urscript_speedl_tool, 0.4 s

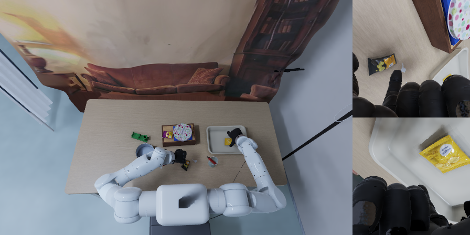R 427 1330 578, -9 99 -6, -1 -6 -100, 80, tips -26 -100 197, -19 -201 203, -6 -136 119, 4 -134 105, 26 -135 103. L 11 1308 426, -17 98 7, 97 15 21, 63, tips -5 116 199, 5 193 198, -2 143 106, 14 142 90, 39 133 86. Camera 1410, 0 87 50, 100 0 0

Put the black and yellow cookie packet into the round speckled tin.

speedl(in_tool([0.004, -0.009, 0.007, -0.02, 0.00, 0.05]), a=5) # right
rq_move(28) # right
set_thumb([0.000, 0.000, 0.000]) # right
set_index([0.000, 0.000, 0.000]) # right
set_middle([0.000, 0.000, 0.000]) # right
set_ring([0.000, 0.000, 0.000]) # right
set_little([0.000, 0.000, 0.000]) # right
speedl(in_tool([-0.029, 0.075, 0.023, -0.14, -0.03, 0.39]), a=5) # left
rq_move(90) # left
set_thumb([0.000, 0.000, 0.000]) # left
set_index([0.000, 0.000, 0.000]) # left
set_middle([0.000, 0.000, 0.000]) # left
set_ring([0.000, 0.000, 0.000]) # left
set_little([0.000, 0.000, 0.000]) # left
